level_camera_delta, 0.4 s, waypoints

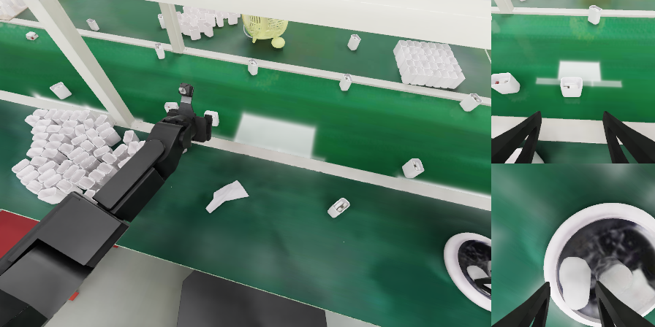R 534 542 17, -9 96 25, 93 -1 37, 46. L -135 484 424, 18 57 80, 98 0 -22, 66. Base. Camera 593, 0 87 50, 100 0 0

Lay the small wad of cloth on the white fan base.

R512433481501500500502 L500500500500500500501
